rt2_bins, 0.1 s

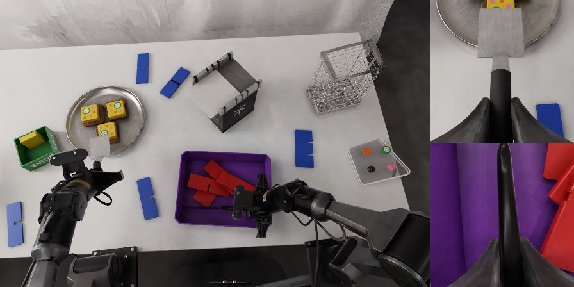R 145 -85 46, 5 33 -94, 99 -10 2, 16. L 231 321 158, 54 11 -83, 21 -98 1, 18. Camera -2 0 906, 38 1 -93, -4 -100 -2

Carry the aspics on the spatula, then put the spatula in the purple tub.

0 128 128 128 129 128 127 255 128 128 128 128 128 128 255
